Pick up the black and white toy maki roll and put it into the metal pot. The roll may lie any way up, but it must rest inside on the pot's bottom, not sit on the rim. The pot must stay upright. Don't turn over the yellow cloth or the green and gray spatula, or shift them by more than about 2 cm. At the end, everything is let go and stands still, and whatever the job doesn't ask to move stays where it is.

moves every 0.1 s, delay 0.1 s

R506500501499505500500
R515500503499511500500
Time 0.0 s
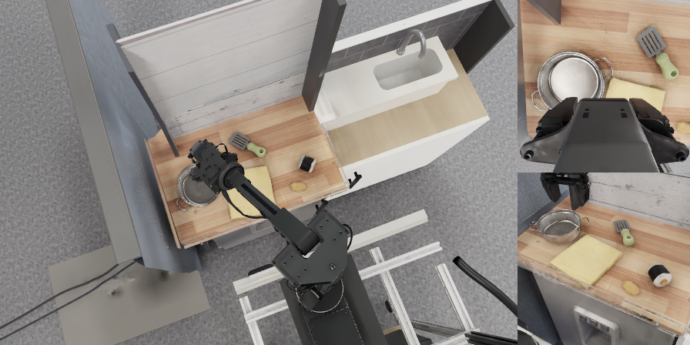C575 R478720308500599511409505459056

R531500506499516500500
R545501509498520501500
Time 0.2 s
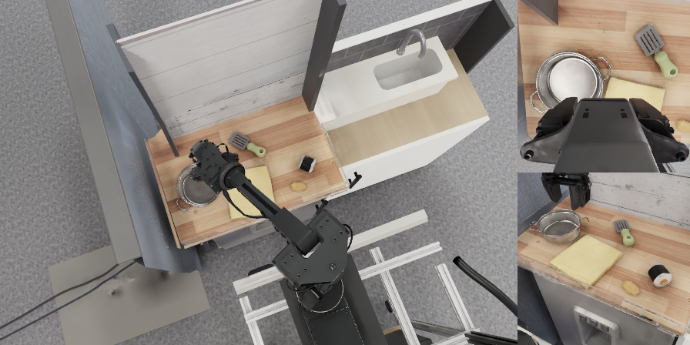C575 R482721309502600509406505465056

R556499513498525502500
R562499515498527501500
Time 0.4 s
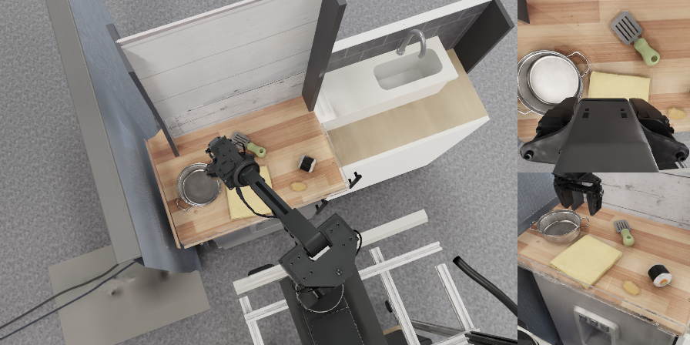C575 R492721310502600506402503480056

R564501515499528501500
R564503514499528502500
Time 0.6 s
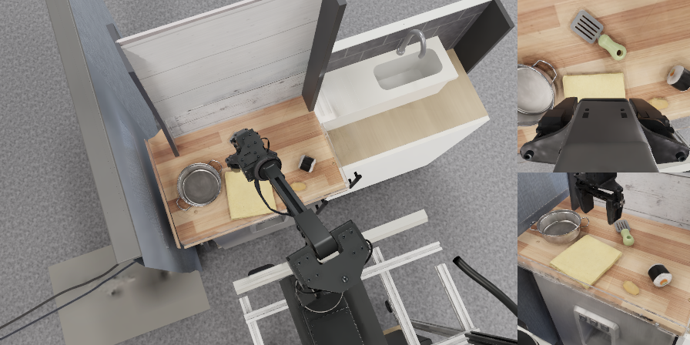C575 R503721313502600504400503497056

R561509512499527502500
R560514511499526501500
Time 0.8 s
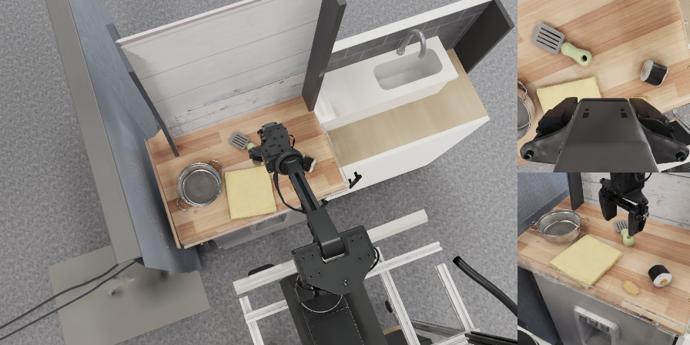C575 R514722316501600504401501513056

R546523507497522500500
R533529504497520501500
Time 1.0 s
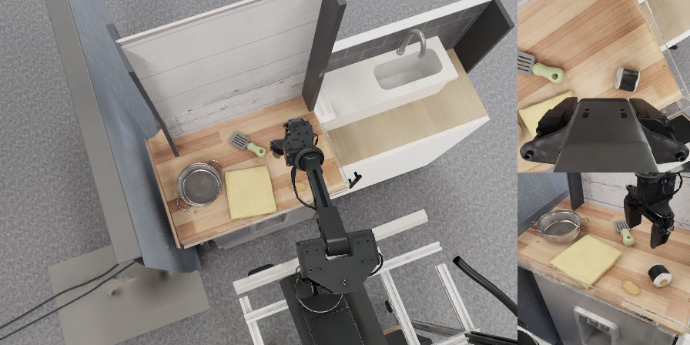C575 R523724319501600505404500527056

R518527499497513501500
R510520497497508500500
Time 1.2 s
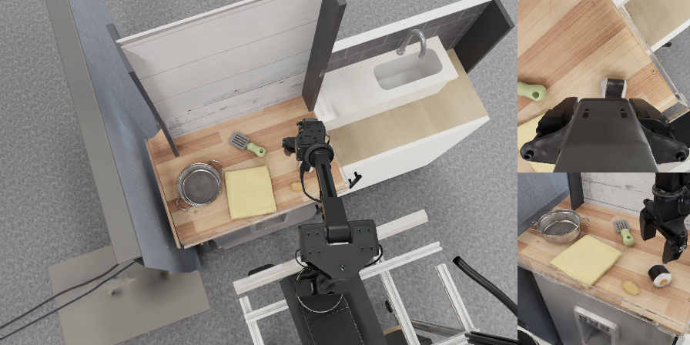C575 R527730319500600504406499534056

R504511497498505500500
R503505497499503500500
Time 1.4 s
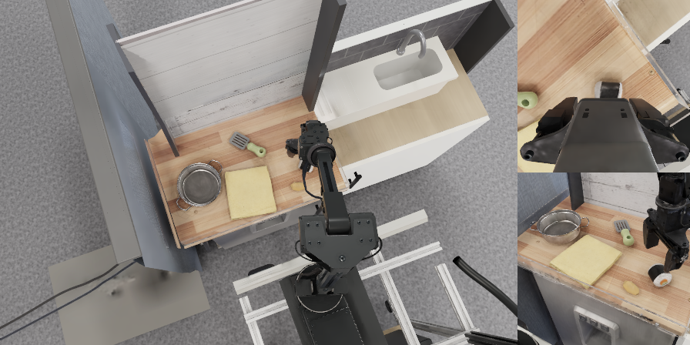C575 R527732319501600503406500535056

R503503498499503500500
R503503498499503500500
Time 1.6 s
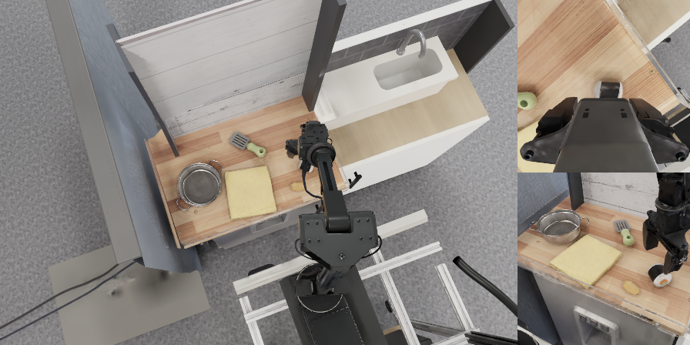C575 R527732319501600502406500535056

R503503498499503500500
R503502498
R502502498
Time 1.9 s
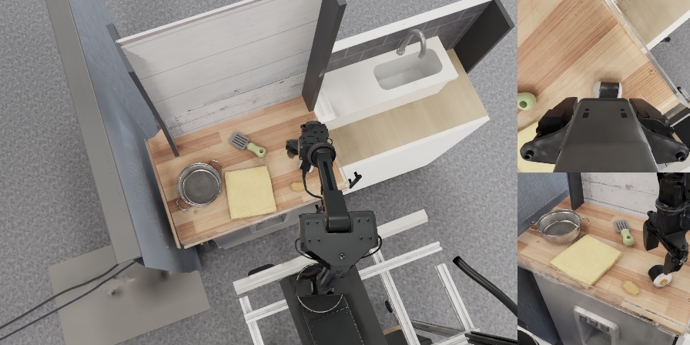C575 R528732319501600502407500537056

R501501499
hold
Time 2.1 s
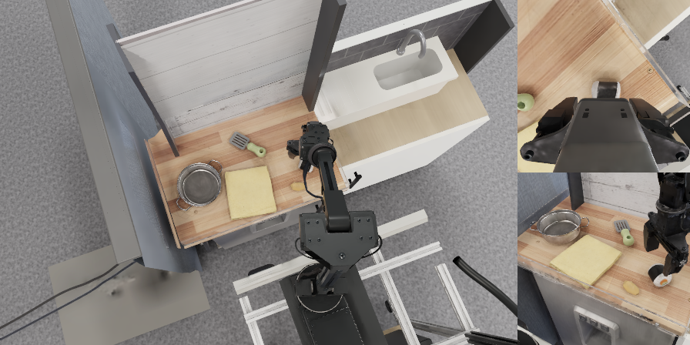C575 R528733319501600502407500537056

hold
R500508500
R500515500
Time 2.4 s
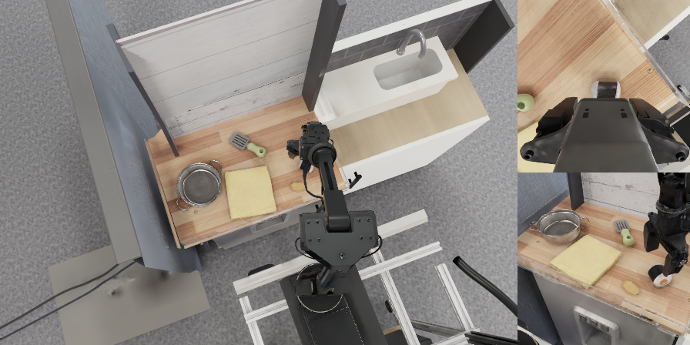C575 R528733319501600503407499537056

R501519499
R500520498
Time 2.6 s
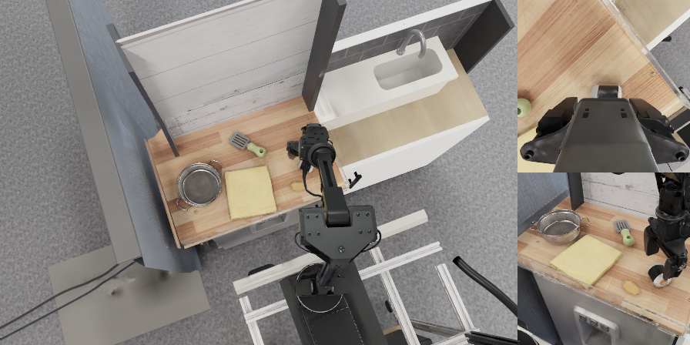C575 R528737319501600503408499538056

R500517498
R500514498
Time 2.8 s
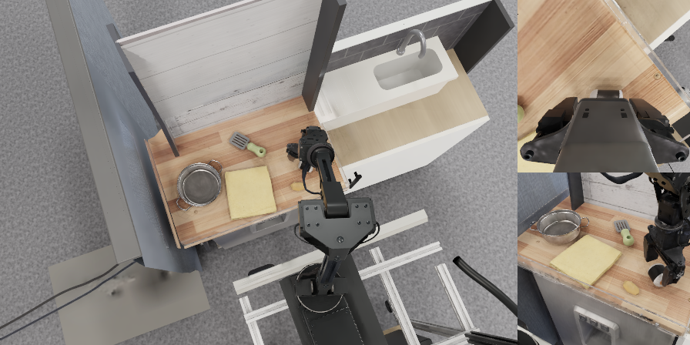C575 R528741319501600502408500539056

R500509500
R499505500
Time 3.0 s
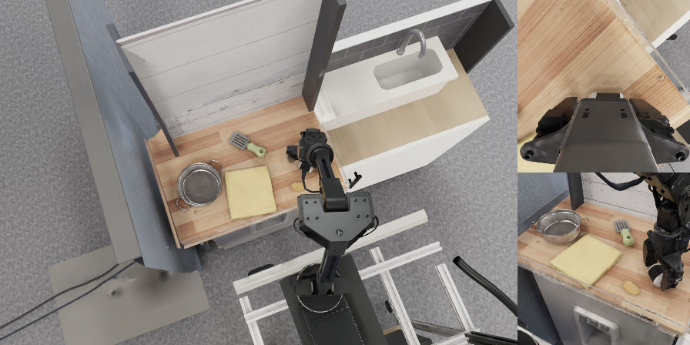C575 R528743319501600502408500539056

R500502499500500500460
R500500500500499500460
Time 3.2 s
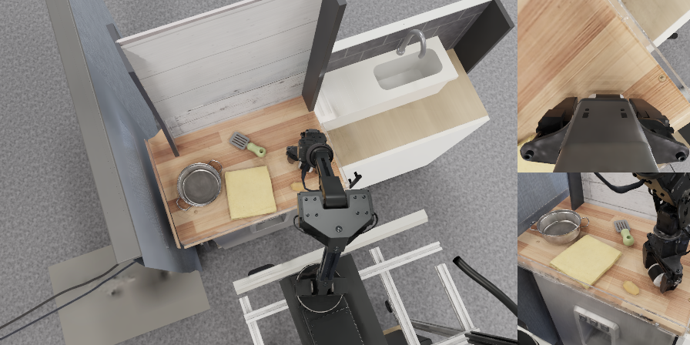C575 R528744319501600502408500539043

R499500500500499500460
R499500500500500500468
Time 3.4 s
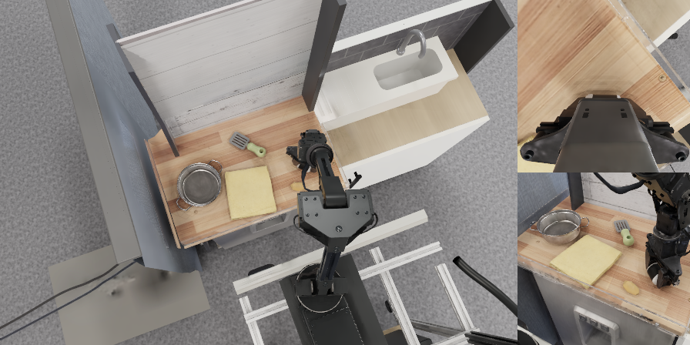C575 R528744319501600502408500539033

R499499500500499500468
R499499500500499500468
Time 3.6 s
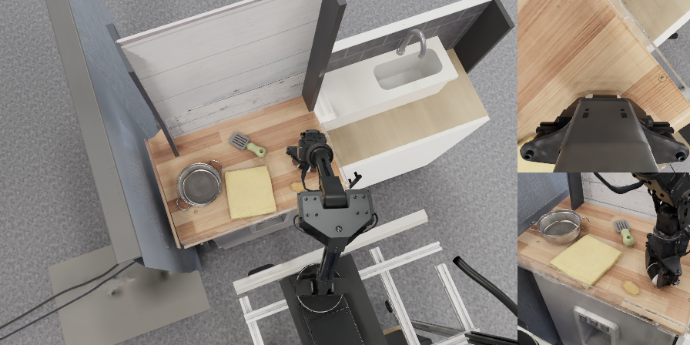C575 R528744319501600502408500539033

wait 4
R498492500
R496485499
R479474496
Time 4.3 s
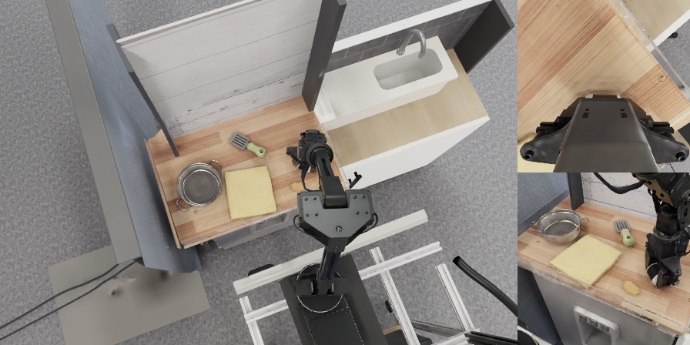C575 R528743318500600499408501539033

R463465494
R445468492503497500490
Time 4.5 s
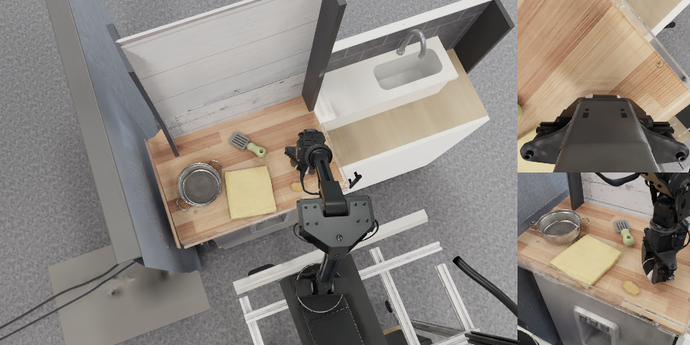C575 R522737316499600498410500544033

R436475489503495500490
R431482487502493499490
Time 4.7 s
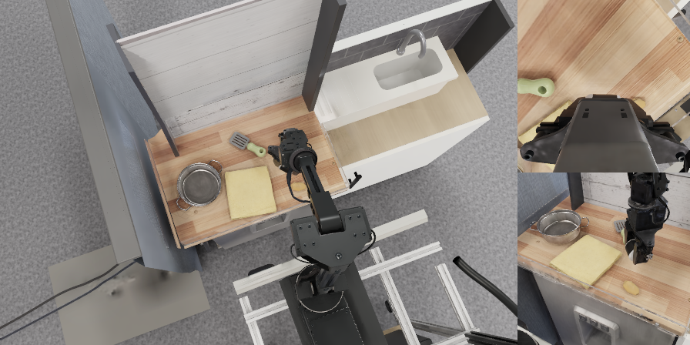C575 R511733314499600499411500546033

R430487486502493499490
R430492484501493500490
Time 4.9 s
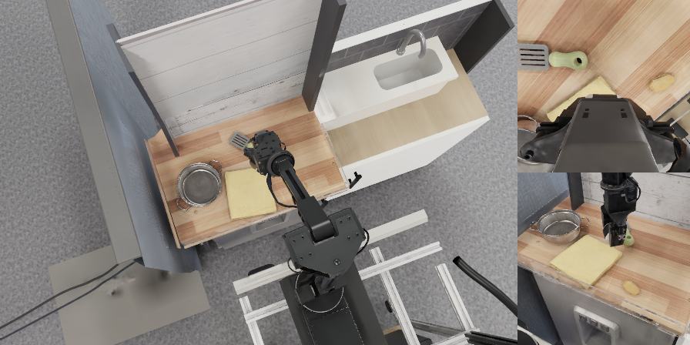C575 R498729312499600501411499545033

R430497482500494500490
R438504483501494499490
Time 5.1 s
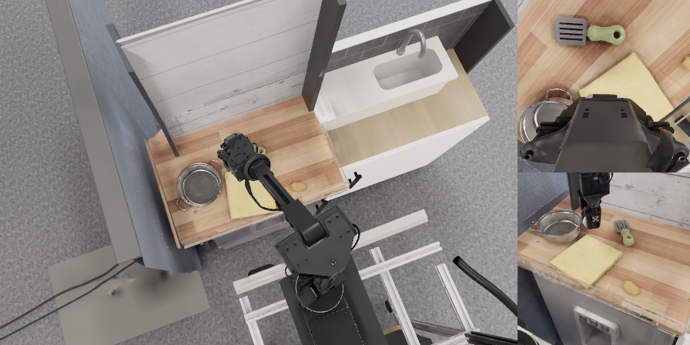C575 R484727310498600502411497545033

R445509484500494498490
R464511487499495498490
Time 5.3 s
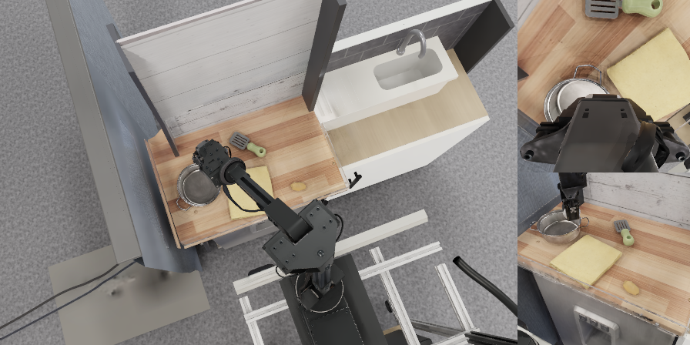C575 R473729307498600501410497543033

R479512492500496498490
R491508496
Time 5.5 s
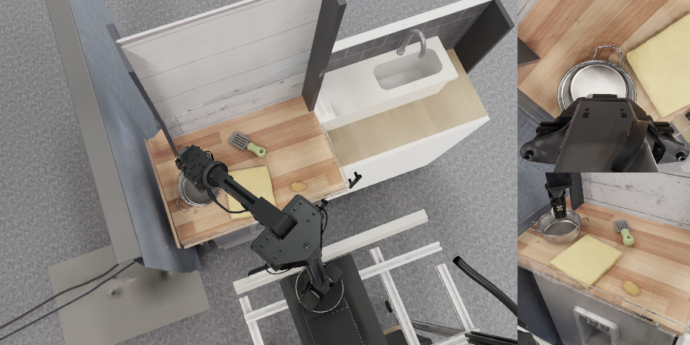C575 R469731305499600500409499542033

R496502499
hold
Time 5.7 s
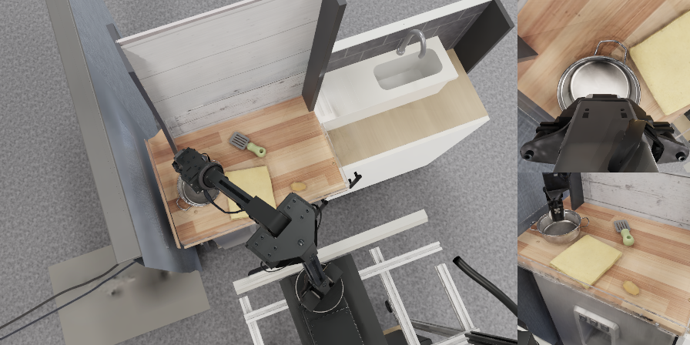C575 R469732305500600500409500541033

hold
hold
R498507500
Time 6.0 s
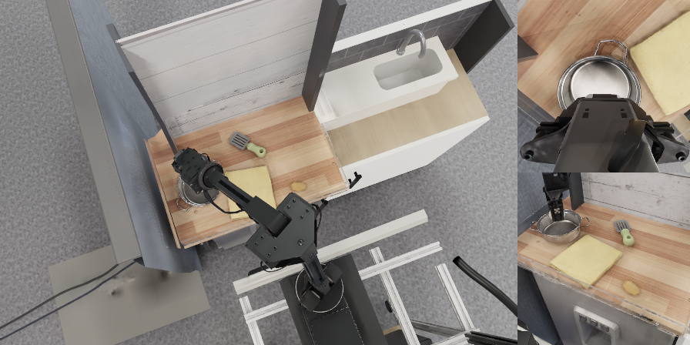C575 R469731305500600500409500541033

R499516500
R500521499
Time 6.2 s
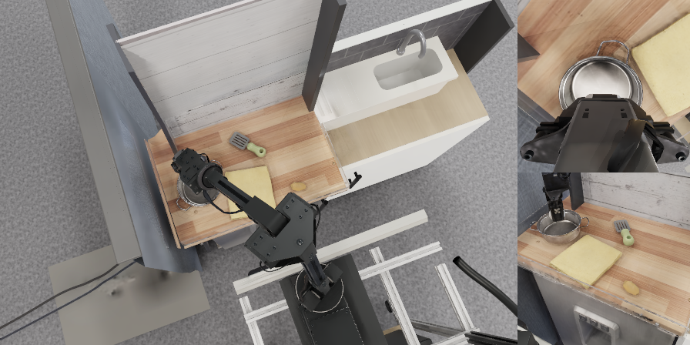C575 R468733306499600501409498541033

R501523498
R502520499
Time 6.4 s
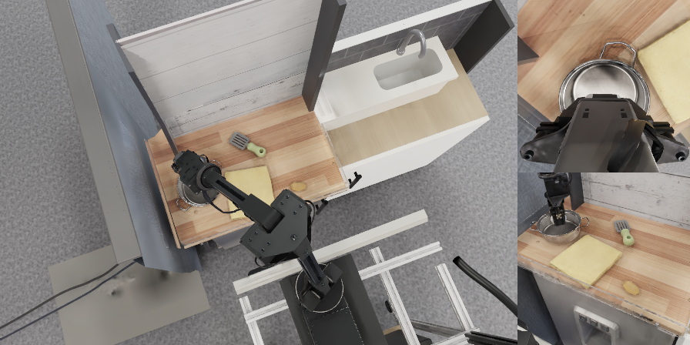C575 R467738306499600502409498541033

R501516499
R501511498
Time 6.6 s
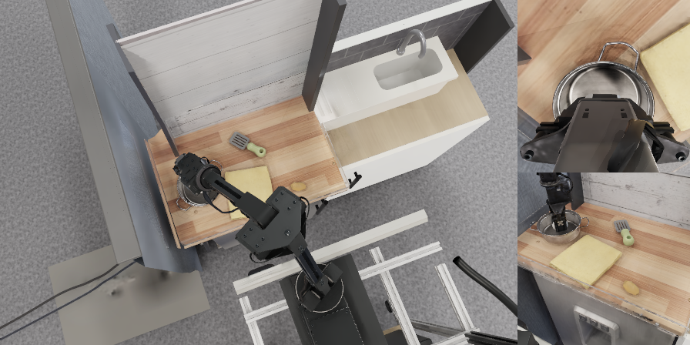C575 R468741306499600501409499541033

R502507498
R501504499500499500514
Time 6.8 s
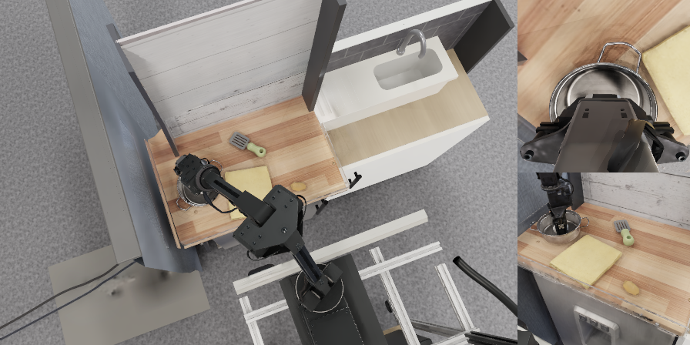C575 R468742306500600501409499540033

R501502499500499500513
R501502499500500500510
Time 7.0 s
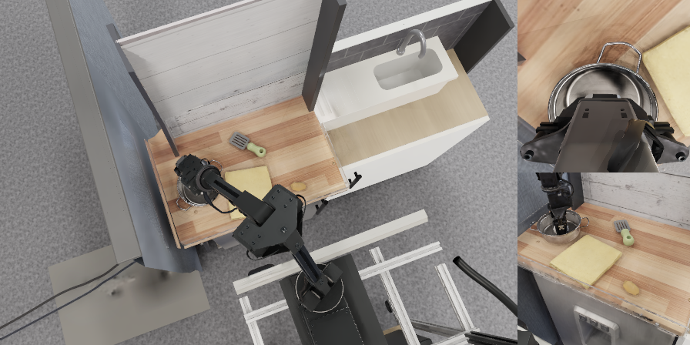C575 R468742306499600502409499540044

R501502499
hold
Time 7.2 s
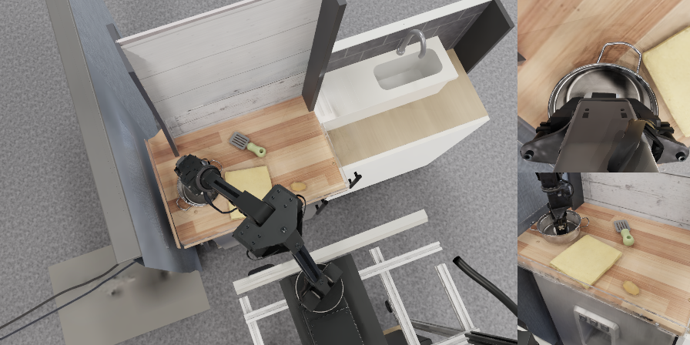C575 R468742306499600502409499540044

hold
hold
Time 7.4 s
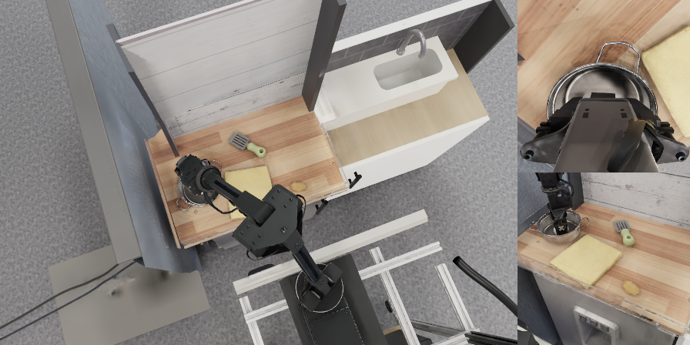C575 R468742306499600502409499540044

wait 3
R500493500
R500486500
R499471500
R499459500
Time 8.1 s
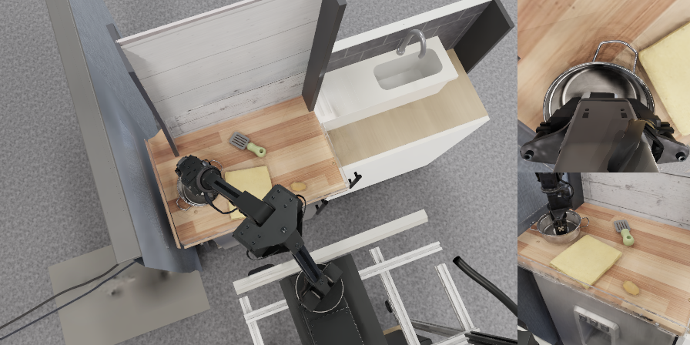C575 R469741304503600498409503540044

R499455501502500502512
R501458499502500502512
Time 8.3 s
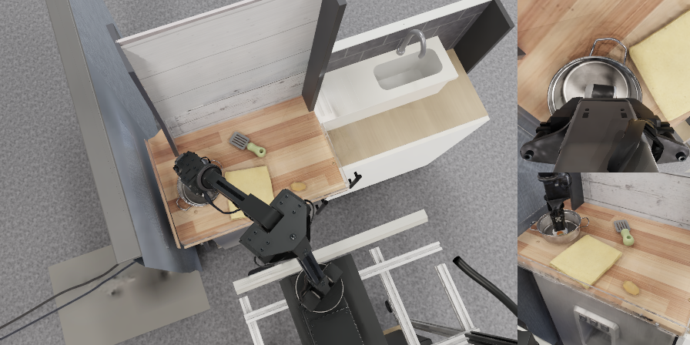C575 R469732304501600499409502541049

R503470497502499501507
R503479497
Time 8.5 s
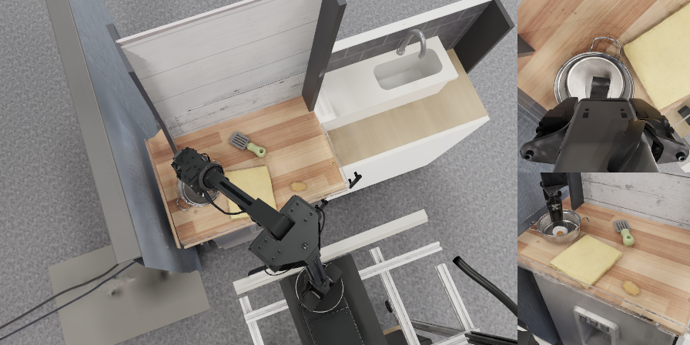C575 R470727304501600499408501540056

R502488498
R501492499
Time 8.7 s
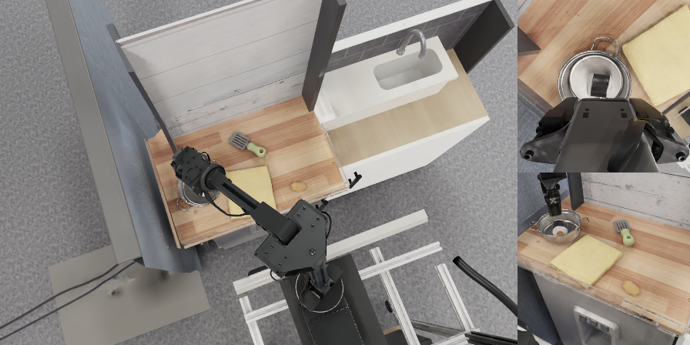C575 R470724304500600500408500540056

R501495500
R501496500
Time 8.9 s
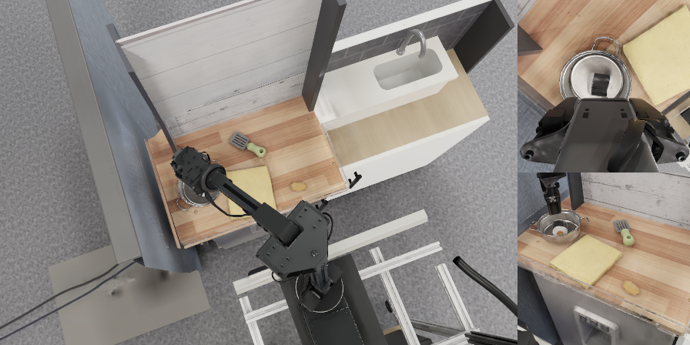C575 R470724304500600501408500540056

R501497499
R500495500
R501497499
hold
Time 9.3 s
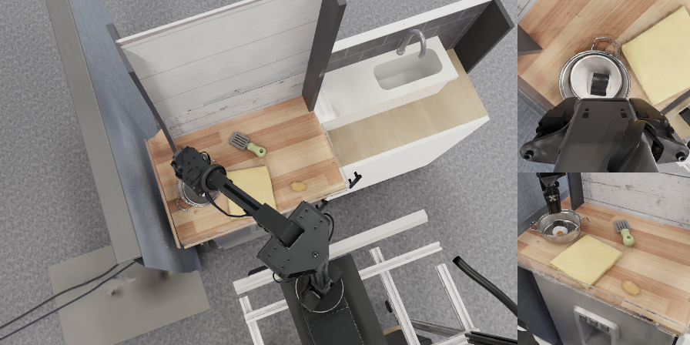C575 R470724304500600501408500540056

hold
hold
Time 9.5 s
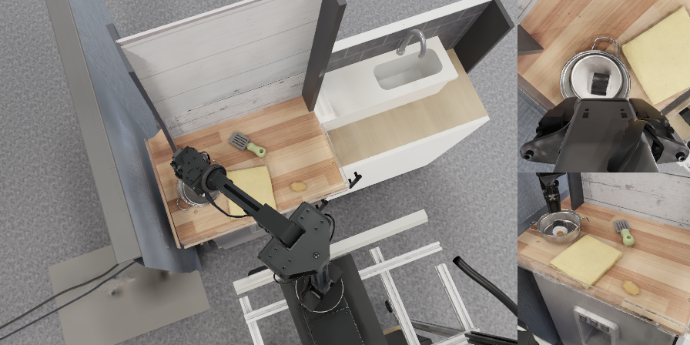C575 R470723304500600501408500540056

hold
hold
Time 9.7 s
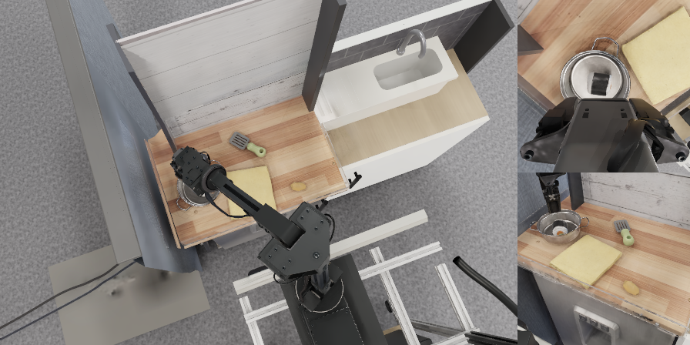C575 R470723304500600501408500540056

hold
hold
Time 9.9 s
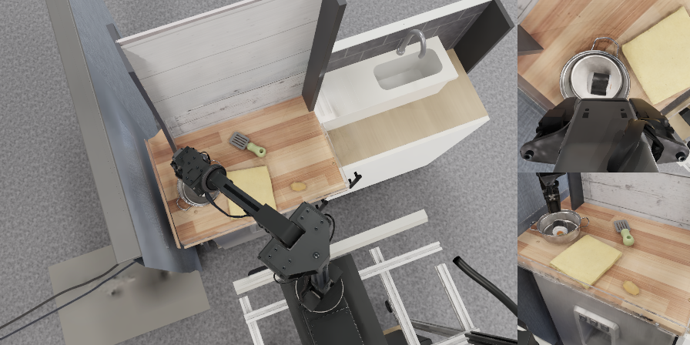C575 R470723304500600501408500540056

hold
hold
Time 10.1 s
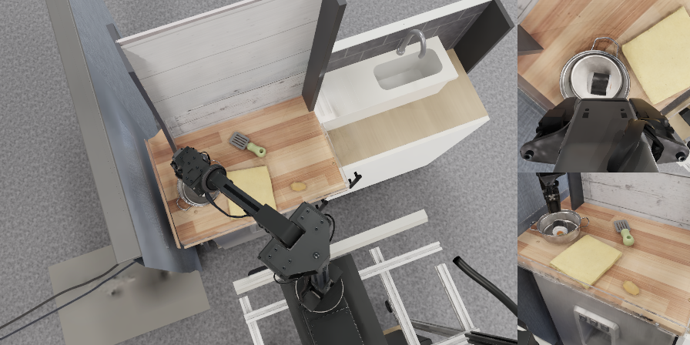C575 R470723304500600501408500540056

hold
hold
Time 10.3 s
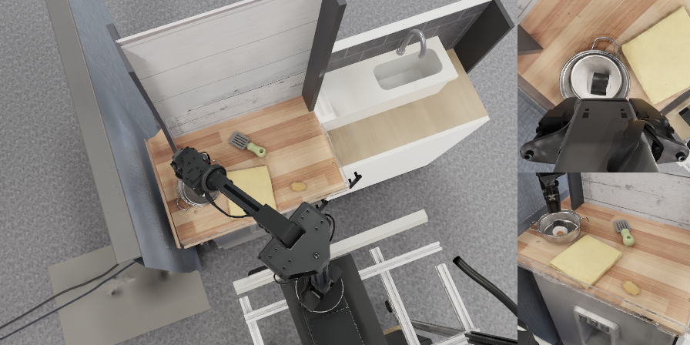C575 R470723304500600501408500540056

hold
hold
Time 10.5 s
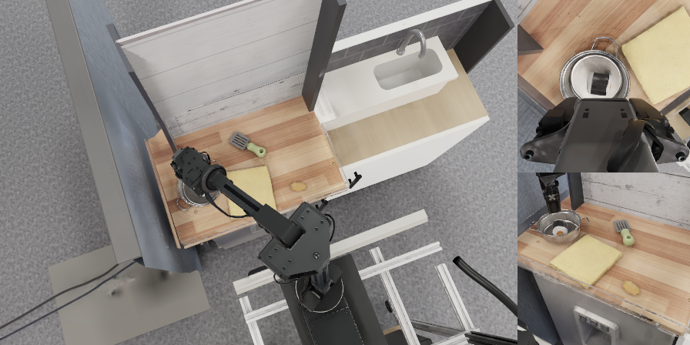C575 R470723304500600501408500540056

done
